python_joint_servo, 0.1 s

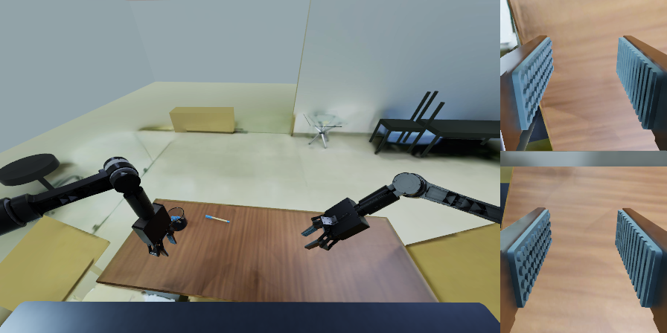R joints -16 18 -104 115 61 -70, 419 -206 223, 0 57 -82, 100 0 -1, 40. L joints 8 31 -103 96 -84 60, 414 314 175, 0 0 -100, 96 -26 0, 40. Torso joints 324. Base. Camera 106 -1 820, 78 1 -63, 0 -100 -1
right.servo_j([-0.276, 0.312, -1.808, 2.010, 1.064, -1.218])
right.gripper.move(0.040)
left.servo_j([0.142, 0.548, -1.801, 1.672, -1.470, 1.055])
left.gripper.move(0.040)
torso.move(0.324)
base.move(0.000, 0.000, 0.000)

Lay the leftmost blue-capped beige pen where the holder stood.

finish()
